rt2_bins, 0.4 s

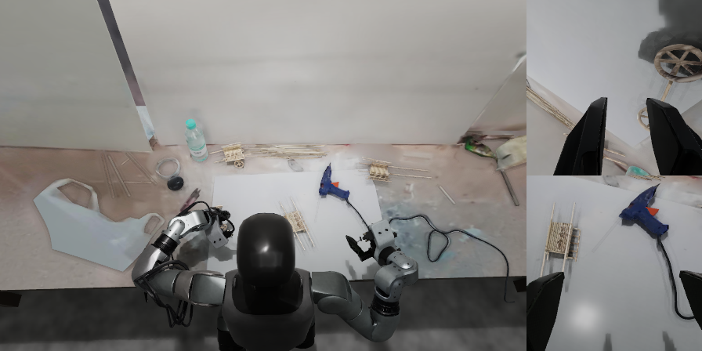R 174 -272 191, 74 34 -58, 40 -92 -2, 82. L 264 139 66, 39 -37 -85, -25 84 -48, 28. Camera -116 26 1069, 47 -1 -88, 1 -100 2

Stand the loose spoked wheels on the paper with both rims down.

0 128 128 128 128 128 128 0 128 143 122 128 128 128 144
